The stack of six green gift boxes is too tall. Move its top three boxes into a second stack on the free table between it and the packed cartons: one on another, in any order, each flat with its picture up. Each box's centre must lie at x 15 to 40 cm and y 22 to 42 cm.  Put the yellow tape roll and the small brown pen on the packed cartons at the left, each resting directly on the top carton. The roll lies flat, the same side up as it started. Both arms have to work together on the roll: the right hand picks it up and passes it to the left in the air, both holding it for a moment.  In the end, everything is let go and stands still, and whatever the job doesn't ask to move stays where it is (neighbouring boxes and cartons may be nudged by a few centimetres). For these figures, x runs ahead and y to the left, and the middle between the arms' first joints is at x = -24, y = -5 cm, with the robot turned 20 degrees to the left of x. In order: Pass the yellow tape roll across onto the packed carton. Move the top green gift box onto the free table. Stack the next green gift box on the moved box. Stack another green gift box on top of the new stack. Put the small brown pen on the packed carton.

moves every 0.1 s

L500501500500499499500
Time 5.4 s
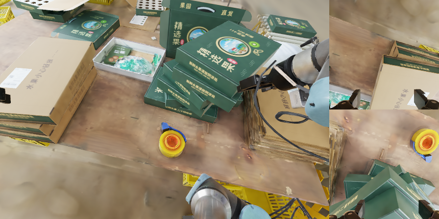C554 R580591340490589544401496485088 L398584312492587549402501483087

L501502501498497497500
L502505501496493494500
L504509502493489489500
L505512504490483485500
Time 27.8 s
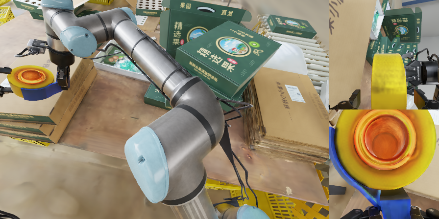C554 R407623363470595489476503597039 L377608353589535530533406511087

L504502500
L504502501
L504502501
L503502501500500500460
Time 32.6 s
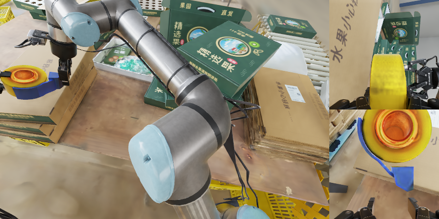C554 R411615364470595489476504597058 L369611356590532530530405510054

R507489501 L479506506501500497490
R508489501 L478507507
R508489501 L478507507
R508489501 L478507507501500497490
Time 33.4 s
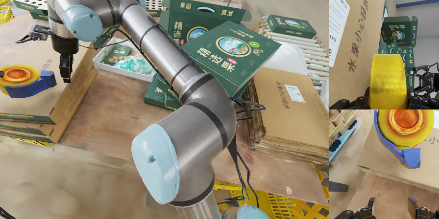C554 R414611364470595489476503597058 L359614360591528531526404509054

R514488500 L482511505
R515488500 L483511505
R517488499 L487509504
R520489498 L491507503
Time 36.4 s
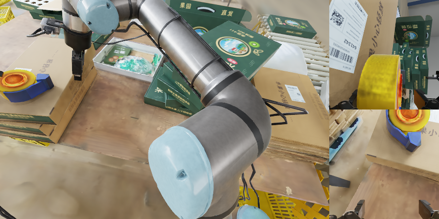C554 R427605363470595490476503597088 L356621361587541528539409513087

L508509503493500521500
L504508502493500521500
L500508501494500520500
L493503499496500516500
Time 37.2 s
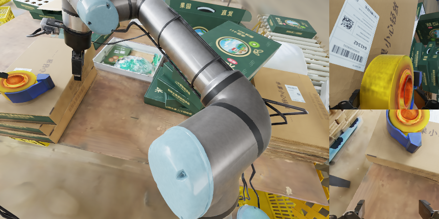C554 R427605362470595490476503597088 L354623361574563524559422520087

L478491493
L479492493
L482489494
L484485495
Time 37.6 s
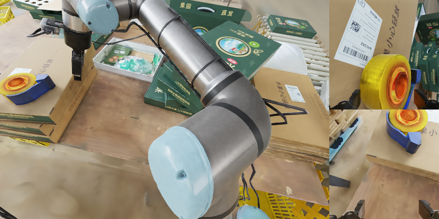C554 R427605362470595490476503597088 L349621359574563524559422520087

L486482496
L487480496
L488479496
L488478496
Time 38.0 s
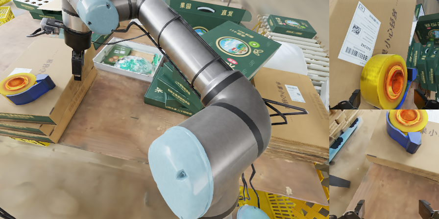C554 R427605362470595490476503597088 L346616358574563524559422520087

L488479496
L490482497
L493483498
L495484499
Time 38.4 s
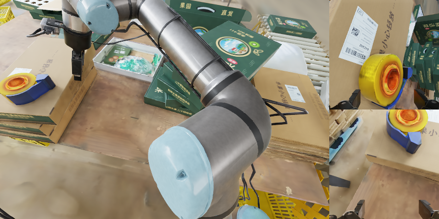C554 R427605362470595490476503597088 L344612357574563524559422520087

L497484499
L498484500
L498485500
L499487500
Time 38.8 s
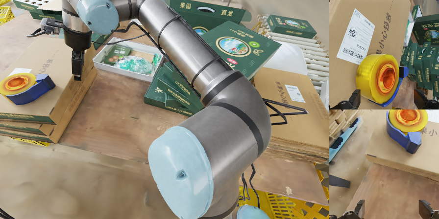C554 R427605362470595490476503597088 L343608357574563524559422520087

L499488500
L499489500
L499490500
L499491500
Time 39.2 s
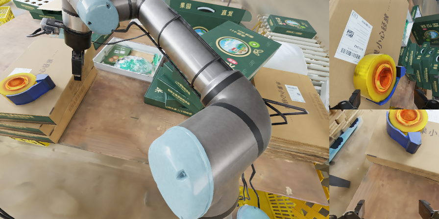C554 R427605362470595490476503597088 L343605357574563524559422520087

L499492500
L499493500
L499494500
L499494500
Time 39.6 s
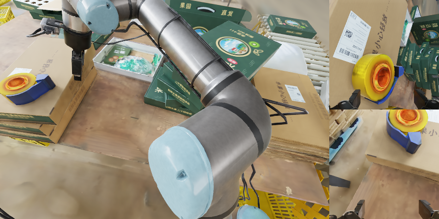C554 R427605362470595490476503597088 L343604357574563524559422520087

L499495500
L499495500
L499495500
L499495500
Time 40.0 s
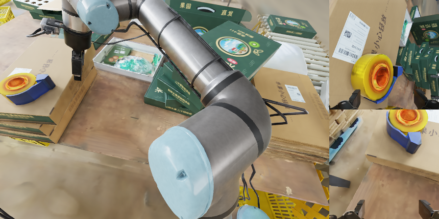C554 R427605362470595490476503597088 L343603357574563524559422520087

L499495500
L499496500
L499496500
L499496500
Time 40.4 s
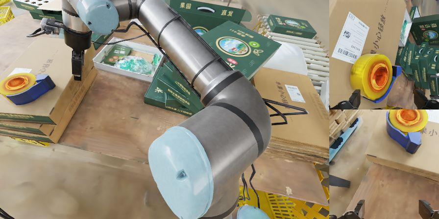C554 R427605362470595490476503597088 L343601357574563524559422520087

L499496500
L499495500
L499496500
L500497500
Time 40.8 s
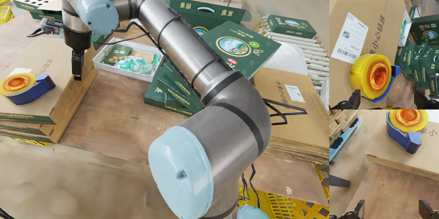C554 R427605362470595490476503597088 L343601357574563524559422520087

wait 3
R504498503
R515495511500500502500
R533491523501500503500
R556485537501500504500
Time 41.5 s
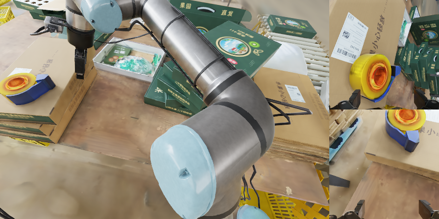C554 R430604365469595490476502597088 L343600357574563524559422520087

R580480550503500506500
R604474560504500507500
R587479548504500506500
R604476550505499507500
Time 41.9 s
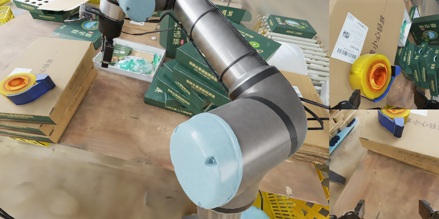C554 R451599377465593493476498597088 L343600357574563524560422520087

R620474550507499508500
R599479539506500507500
R620476539508500508500
R637474535510500508500
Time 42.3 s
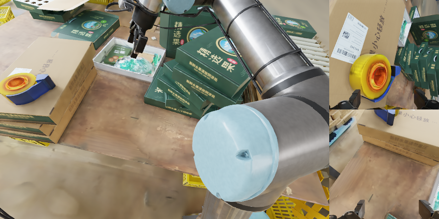C554 R477593388459591498475491597088 L343600357574563524560422520087

R612479527509500507500
R630477522511500507500
R642476514514501507500
R615481508511501506500
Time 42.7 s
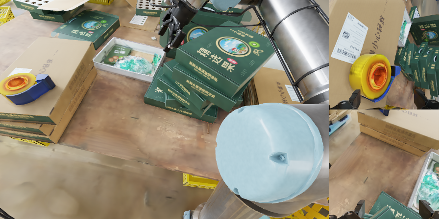C554 R509587394454588506476481595088 L343600357574563524560422520087

R629480501514502505500
R635480492517502505500
R608485491514502503500
R616485484516502503500
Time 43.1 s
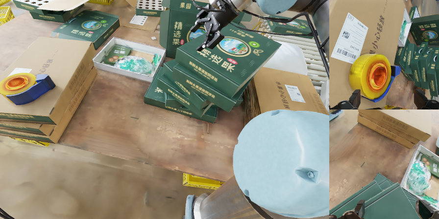C554 R539582394450585517479469593088 L343600357574563524560422520087

R618486476518502501500
R624487468520503500500
R597490472516502500500
R593492468517503499500
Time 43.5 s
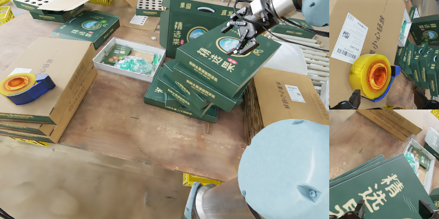C554 R566579387450581531481455587088 L343600357574563524560422520087

R587494465517503497500
R584495463517504496500
R579496462517504495500
R568498464515504495500
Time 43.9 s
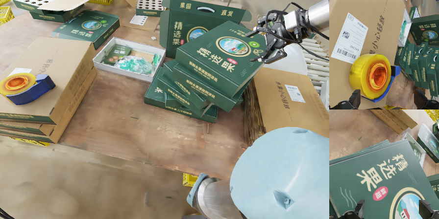C554 R586578379454577543481444581088 L343600357574563524560422520087

R554499470512503495500
R539500477509502496500
R525500485506501498500
R514500491503501499500
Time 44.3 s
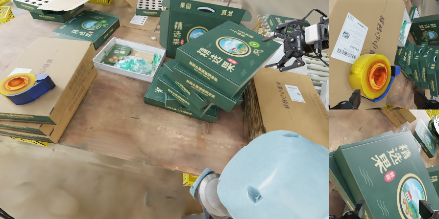C554 R597577373457575550481438576088 L343600357574563524560422520087

R507500496
R503500498
hold
hold
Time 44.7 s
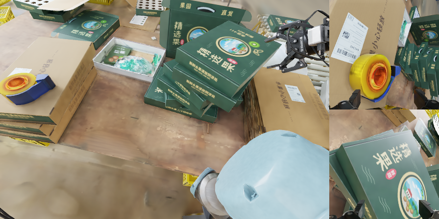C554 R598577372458575551481437576088 L343600357574563524560422520087

hold
R502502502501499500500
R506507506504497501500
R514515513509494501500
R523524520514491501500
R532531525520489501500
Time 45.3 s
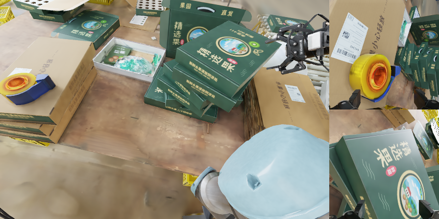C554 R601580375455571554479433571088 L343600357574563524560422520087

R540537528525488501500
R546540528529488500500
R549541526531489499500
R550539522532491497500
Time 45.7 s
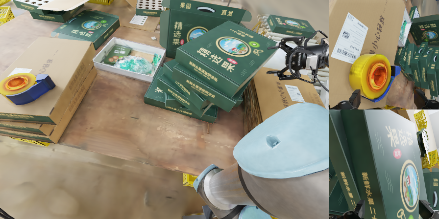C554 R609588380449560562473421554088 L343600357574563524560422520087

R547535518530493496500
R541530513526495496500
R531522509520497497500
R521515505513499498500
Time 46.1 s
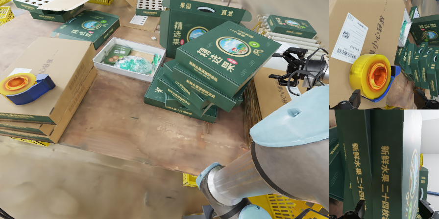C554 R621597385447544572468410531088 L343600357574563524560422520087

R512509503508499499500
R507505502504500499500
R503503501
R502502501
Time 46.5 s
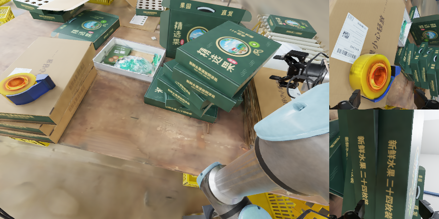C554 R623598385447541574467409526088 L343600357574563524560422520087

hold
hold
hold
hold
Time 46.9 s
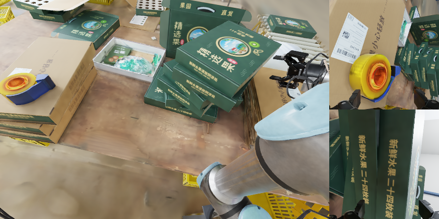C554 R623598385447541575467409526088 L343600357574563524560422520087

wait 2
L502501504
L509503514500500501500
L520506530500500502500
L535510549499501503500
L553513568499502504500
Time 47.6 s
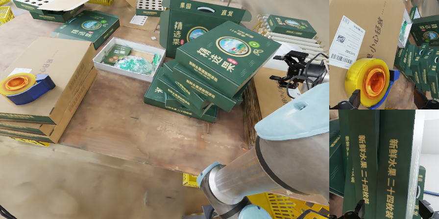C554 R623598385447541575467409526088 L347601363573564524561423520087

L573515585499502504500
L595516599500502504500
L580513580500502503500
L597512585501502503500
